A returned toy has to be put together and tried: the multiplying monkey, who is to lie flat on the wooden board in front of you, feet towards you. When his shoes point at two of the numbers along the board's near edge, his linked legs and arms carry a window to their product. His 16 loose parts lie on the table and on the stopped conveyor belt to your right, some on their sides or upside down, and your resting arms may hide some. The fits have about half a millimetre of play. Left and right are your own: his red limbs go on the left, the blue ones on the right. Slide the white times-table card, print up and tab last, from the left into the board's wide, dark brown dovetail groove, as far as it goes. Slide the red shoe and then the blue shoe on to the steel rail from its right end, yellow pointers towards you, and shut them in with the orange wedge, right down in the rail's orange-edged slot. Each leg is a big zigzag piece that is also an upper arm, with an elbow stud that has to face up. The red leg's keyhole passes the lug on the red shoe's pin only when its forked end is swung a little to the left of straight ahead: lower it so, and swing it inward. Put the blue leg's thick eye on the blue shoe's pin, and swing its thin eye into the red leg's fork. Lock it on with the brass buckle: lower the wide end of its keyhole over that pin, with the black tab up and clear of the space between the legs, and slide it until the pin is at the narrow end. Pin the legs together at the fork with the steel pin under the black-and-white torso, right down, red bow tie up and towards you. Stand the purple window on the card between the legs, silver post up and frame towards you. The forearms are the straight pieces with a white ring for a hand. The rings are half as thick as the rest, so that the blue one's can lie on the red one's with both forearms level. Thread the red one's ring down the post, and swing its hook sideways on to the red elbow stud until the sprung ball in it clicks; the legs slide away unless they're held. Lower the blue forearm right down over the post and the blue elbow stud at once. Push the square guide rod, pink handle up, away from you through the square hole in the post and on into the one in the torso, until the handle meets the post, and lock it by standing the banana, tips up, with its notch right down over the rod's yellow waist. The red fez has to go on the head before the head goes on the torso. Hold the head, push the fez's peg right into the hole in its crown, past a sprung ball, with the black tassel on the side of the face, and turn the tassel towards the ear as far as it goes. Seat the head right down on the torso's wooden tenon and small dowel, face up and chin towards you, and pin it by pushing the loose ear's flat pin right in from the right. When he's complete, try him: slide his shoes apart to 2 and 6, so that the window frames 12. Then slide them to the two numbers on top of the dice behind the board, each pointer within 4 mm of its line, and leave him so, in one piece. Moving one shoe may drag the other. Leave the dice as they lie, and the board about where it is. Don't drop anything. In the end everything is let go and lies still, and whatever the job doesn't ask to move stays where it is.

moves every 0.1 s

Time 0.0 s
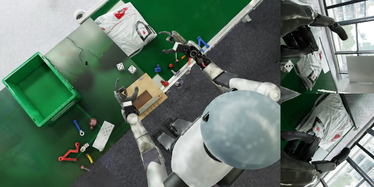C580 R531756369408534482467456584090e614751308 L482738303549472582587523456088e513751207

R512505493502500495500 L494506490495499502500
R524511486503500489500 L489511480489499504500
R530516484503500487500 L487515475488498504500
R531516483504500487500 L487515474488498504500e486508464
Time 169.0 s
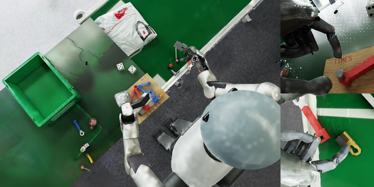C580 R574817374463592486543531585081e600751297 L481790292500600500538500408031e491747203

R504502490
R502502496
R500495500
R500490502
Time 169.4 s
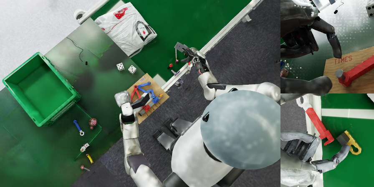C580 R575816373463592485543531585081e600752295 L481790292500600500538500408031e491747203

R500483500
R501478498
R500487497
R500497498
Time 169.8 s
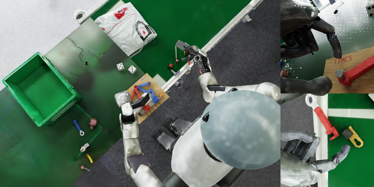C580 R575809373463592486543531585081e599752292 L481790292500600500538500408031e491747202

hold
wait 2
R501501502502499496500 L492496488501498500500
R503501505503497493500 L485492476503496499500
R504501507504496491500 L480493469503495499500
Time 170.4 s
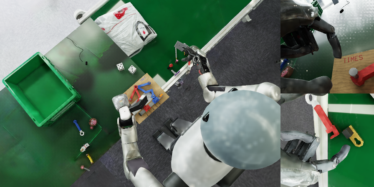C580 R575810374469594487543526587081e600752293 L477788287501600503542503409031e490748197

R504500506503498494500 L488497480501497500500
R503501505502497495495 L488496480502497500500
R504501507504496492495 L485492475503496499500
R504500509505496491500 L480493468503495499500
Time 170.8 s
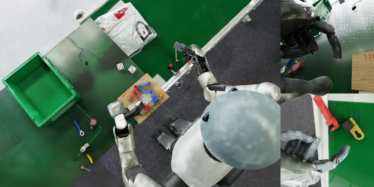C580 R577811375480597490541518590081e601752294 L471785277501600507547505412031e488749187

R502500506502498494500 L489496480502497500500
R503500507502498494491 L489496480502497500508
R503500508504496492491e509501508 L485492475503496499508
R504500509505496491500e511502508 L480492469503495499505
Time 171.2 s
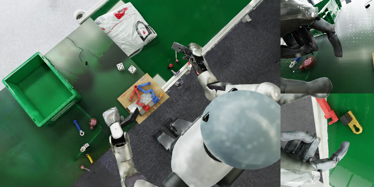C580 R577811378490599493538510592072e602752297 L465782267502599511552509415036e487749177

R507501506503498494500 L489496481502497500500
R506501505502498494484 L489496480501497500507
R505502506503496492484 L485492475503497499507
R504501508504496491495 L481492469503496500500
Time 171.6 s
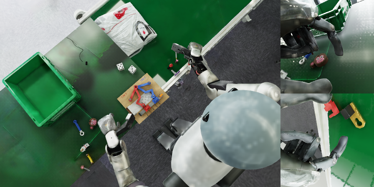C580 R579812379501600497534502594055e604752299 L459779258502599515556511418040e487748168

R503499506503498494500 L489496480502497500500
R500498503 L489496481502497499509
R500499502 L485492475503496499509
L482492471502495500506
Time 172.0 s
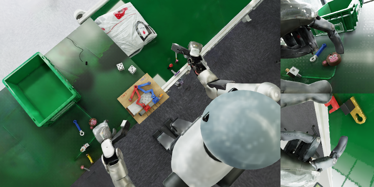C580 R579812380505600499533500594055e603752299 L453776249502598519560514421046e487746159

L490496480501497500500
L492497484502498500511
L492496485502498499511
L491496485501498499506
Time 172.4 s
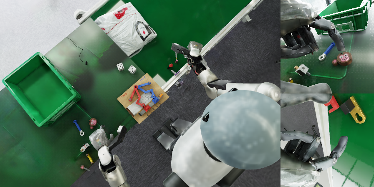C580 R579812381505600499533500594055e603752299 L449774242502598522563515424054e488743153

L493497489
L494498491501499500500
L496498493
L497498494501499500500
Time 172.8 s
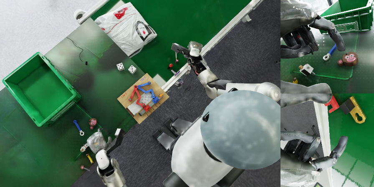C580 R579812381505600499533500594055e603752300 L447773238502597523564516425055e488742151

L497498495
L497499495
L497499495501499500500
L497499495
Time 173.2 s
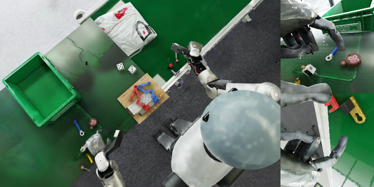C580 R579812381505600499533500594055e603752300 L446772236501597524565517426055e488741149

L499500497
hold
hold
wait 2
R500507500500500501485
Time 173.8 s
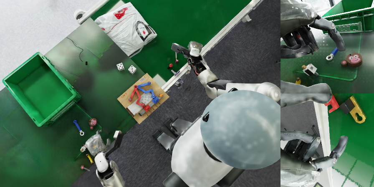C580 R579812381504600499533499594051e603752300 L446772236501597524565517426055e488741149

R500514500500500501485
R501518500500500500485
R501518501500500500491
R501515501499500500495e505497514
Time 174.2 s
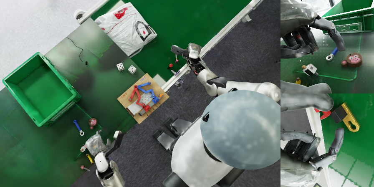C580 R579820381503600499533500594030e604751303 L446772236501597524565517426055e488741149

R500513501e505496514
R503507502500500499473
R501501501500500500474
R499499500500500500487
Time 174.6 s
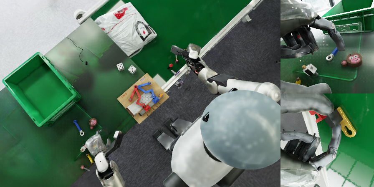C580 R580822381504600499533500594017e605750306 L446772236501597524565517426055e488741149

R499500499500500500487
R500501499500500500487
R500492499
R499483499
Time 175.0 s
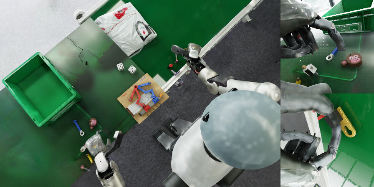C580 R580819382504600499533500594017e605751305 L446772236501597524565517426055e488741149

R499480498
R499481497
R499490497
R499498497
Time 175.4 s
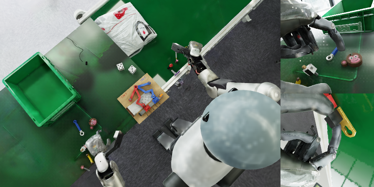C580 R579813381504600499533499594017e604752301 L446772236501597524565517426055e488741149

R501501498
hold
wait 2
R490496502502492500490
R480491506505485501490
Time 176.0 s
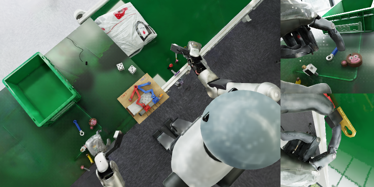C580 R576812381503600501526498597017e605752301 L446772236501597524565517426055e488741149

R477489506506482501490
R478489504505482500490
R478491500504482500490e517502509
R479492498504481500490e519501511
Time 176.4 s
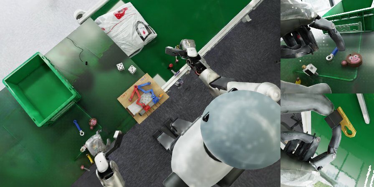C580 R565808382500600508499492600017e608752303 L446772236501597524565517426055e488741149

R484495497504481498490
R482496493503482499490
R481497489502481499490
R482499486502481499490e516499510
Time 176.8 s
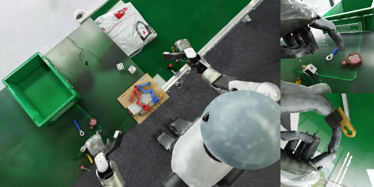C580 R557806377497599511471488595017e613753305 L446772236501597524565517426055e488741149

R484501483501481499490e518498512
R488502484501481497490
R488504480500482498490
R488505477499482498490
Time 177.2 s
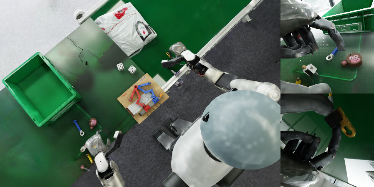C580 R550807369496599511446489583017e618752308 L446772236501597524565517426055e488741149

R491507474499481497490e512497509
R493507473499481497490e513497510
R497508474498481497490
R497509471497482497490
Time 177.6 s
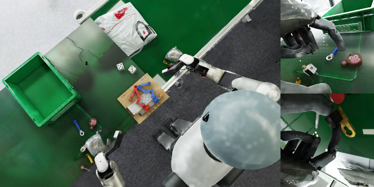C580 R547811356498600507424494565017e622751310 L446772236501597524565517426055e488741149

R501511469497482496490
R503511469497483496490
R503507481498490497490
R504506484498492498490e506497507
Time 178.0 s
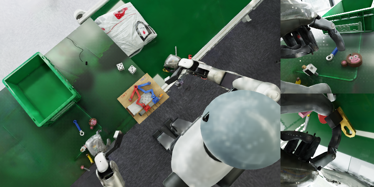C580 R547814345501600502413500549017e624751310 L446772236501597524565517426055e488741149

R504507482497491498490e506496508
R505506486498491497490
R503504489499493498490
R503503493499496499490
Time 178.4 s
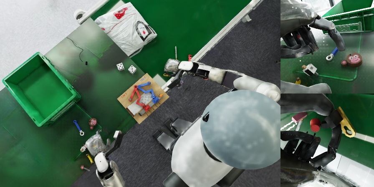C580 R549817339504600499408504539017e625751312 L446772236501597524565517426055e488741149

R502505497
R501508498500498499490
R500508498
R498505499
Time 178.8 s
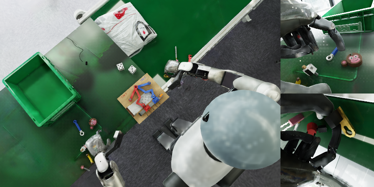C580 R549820338505600499407505537017e624751312 L446772236501597524565517426055e488741149

R499505499
R499505498499499500490
R499505498
R499503499
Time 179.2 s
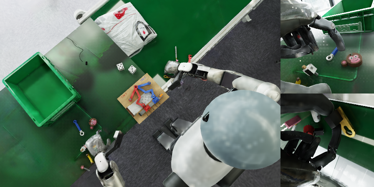C580 R550822338505600498407506537017e623751312 L446772236501597524565517426055e488741149

hold
Re500498505
Re500498505
R501499504
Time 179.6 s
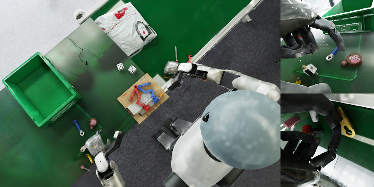C580 R549822337505600498407505536017e623750313 L446772236501597524565517426055e488741149

hold
hold
hold
R500502500502500500490
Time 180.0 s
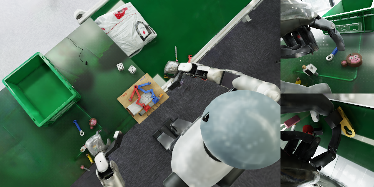C580 R549822338505600499407505536017e623750313 L446772236501597524565517426055e488741149

R500505500503500499490
R500504498502500499519
R498501497500500500519
R498500498500499500510
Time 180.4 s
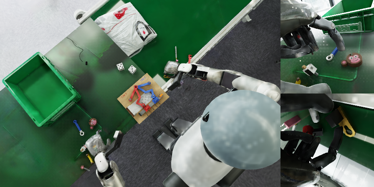C580 R549823338506600501407505537026e623750313 L446772236501597524565517426055e488741149

R499500498
R499500498
R499500498
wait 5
R500485500
R499469500
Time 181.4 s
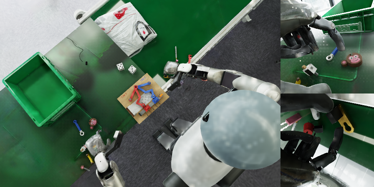C580 R548818337506600501407506536027e624750312 L446772236501597524565517426055e488741149

R502473503500507502500
R504483503500512503500
R505495499499516503500
R504501499499518504500
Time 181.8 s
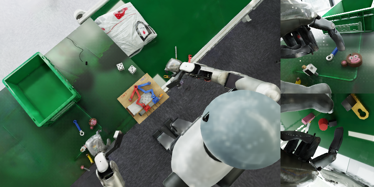C580 R549812338502600500415501553027e629752309 L446772236501597524565517426055e488741149

R502504496498518504506
R501504497498518504506
R501503497498518505507
R501503497498519505505
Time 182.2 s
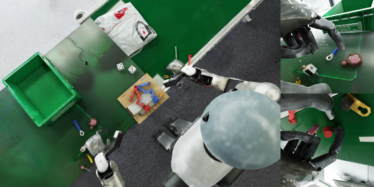C580 R549813338495600499432497574033e629755301 L446772236501597524565517426055e488741149

R501503497498519504507
R501503496498518504506
R501503497498518505509
R501503497498519505508e486505467
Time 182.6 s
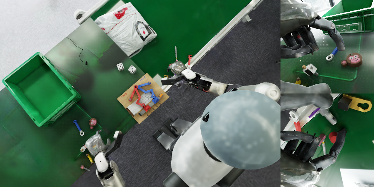C580 R549813339488599500455494589041e627757292 L446772236501597524565517426055e488741149

R501503497498519504511e482504465
R499504493497519505509
R499503495498511503505
R500502497
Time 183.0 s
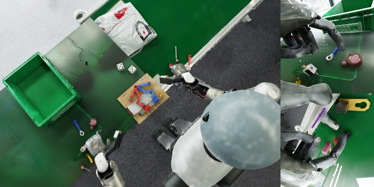C580 R549814337483599501474495596048e621758283 L446772236501597524565517426055e488741149

R502501501
R502501501
R502501501
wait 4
R500500501495500497500
R500500502490501495500
R497496505489501495500
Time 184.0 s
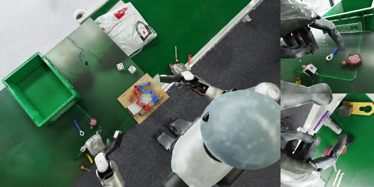C580 R550815338490599491475506597048e620757284 L446772236501597524565517426055e488741149

R496495504489501495500e478498500
R495495504494501498500e483498496
R492496499
R497499499
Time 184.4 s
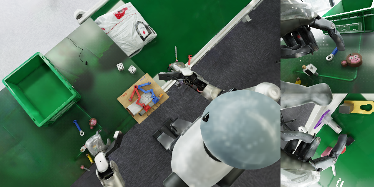C580 R550814339493598484477514596048e615757284 L446772236501597524565517426055e488741149

R498499499
R498499499
R498499499
hold
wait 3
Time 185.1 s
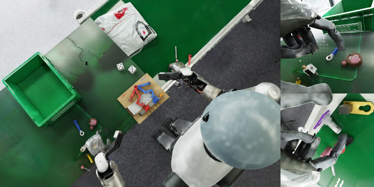C580 R549814339493598483476515596048e615757284 L446772236501597524565517426055e488741149

R499506500500499500489
R499512500500499500489
R500515499500499499487
R500516500501500499491
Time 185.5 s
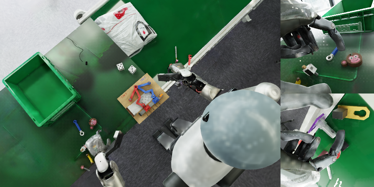C580 R549819338493598483475515596035e614757285 L446772236501597524565517426055e488741149

R500515500
R500513498
R499508499
R500505500
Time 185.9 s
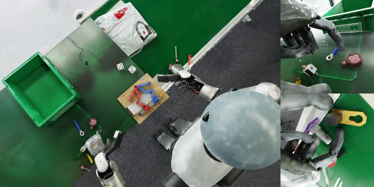C580 R549823338493598484476514596033e612756286 L446772236501597524565517426055e488741149

R500503500500499500469
R500502499500499499469
R501492500500500499493
R501483501500500500493
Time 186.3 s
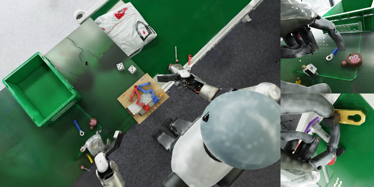C580 R548821338493598483475515596011e612756286 L446772236501597524565517426055e488741149

R501480500500500500493
R503481500e501501489
R503490500e499500491
R500498498
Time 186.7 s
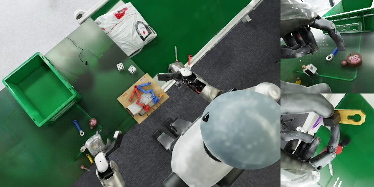C580 R548815338493598483475515596011e613757283 L446772236501597524565517426055e488741149

R501501499
R501501499
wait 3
R496479495500493500493
R491458489501486501493
R488459489502483502493
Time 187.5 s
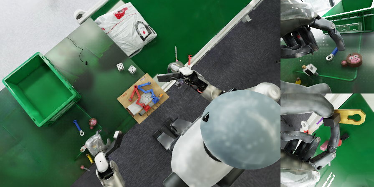C580 R546804334495598482462514591011e615757283 L446772236501597524565517426055e488741149

R489470487501482501493
R488478488501481501493
R487482490501481502493
R488486490501482501493
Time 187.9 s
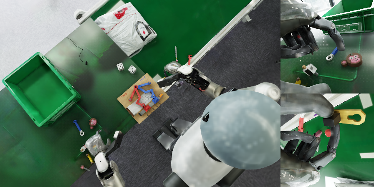C580 R540796328498598481438513578011e617757288 L446772236501597524565517426055e488741149

R488487490501482501493
R487487489501482501493
R488487490502482501493
R487488490501482501493
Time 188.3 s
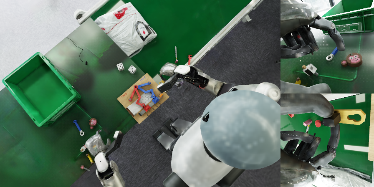C580 R535791322501598482420512558011e617756296 L446772236501597524565517426055e488741149

R488490491501482501493
R488491491501481501493
R488491490502481501493
R487492491502482501493
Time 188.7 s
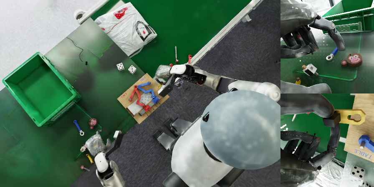C580 R530788316504598483406510534011e615753305 L446772236501597524565517426055e488741149

R487492491501482501493
R487492491501482501493
R486492491502482502493
R486495491502482501493
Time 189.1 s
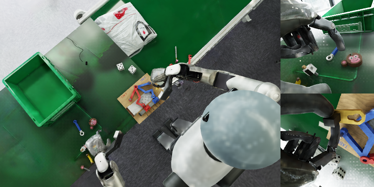C580 R525785310507599485401508507011e609749312 L446772236501597524565517426055e488741149

R487498491501482501493
R488504493501485501493
R489509494501488501493
R491509494501490501493
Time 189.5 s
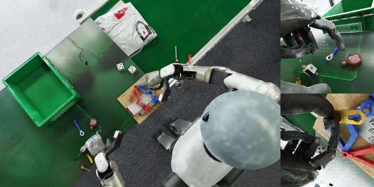C580 R521788307508599487401507486011e604745316 L446772236501597524565517426055e488741149

R494505496501493500493
R497505499501497500493
R498506500e498495506
R500507500e498495507
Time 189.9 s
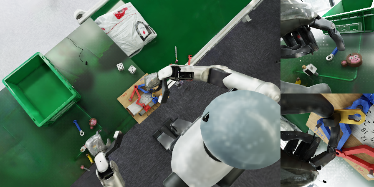C580 R519790305508599488402506482011e601743317 L446772236501597524565517426055e488741149

R500507504
R500507503500499500493
R500506501
R500505500
